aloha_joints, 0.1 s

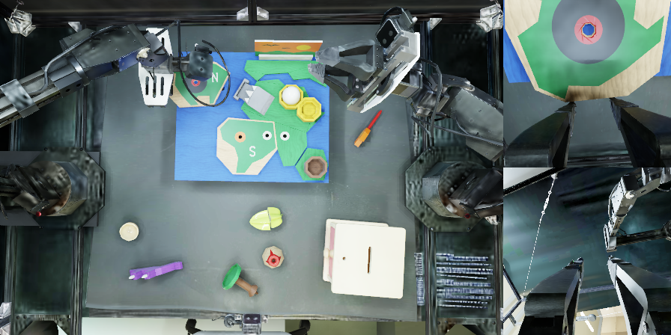R joints -43 -25 45 -47 -41 154, 182 -100 378, 23 96 16, -28 22 -93, 22. L joints 39 7 16 2 68 38, 240 197 104, 1 2 -100, -100 0 -1, 31. Camera 6 -14 861, 5 2 -100, 0 -100 -2
[0.682, 0.115, 0.275, 0.036, 1.182, 0.663, 0.52, -0.754, -0.438, 0.779, -0.817, -0.719, 2.686, 0.37]

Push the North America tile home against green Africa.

[0.670, 0.132, 0.249, 0.033, 1.194, 0.652, 0.53, -0.754, -0.438, 0.779, -0.817, -0.719, 2.686, 0.36]
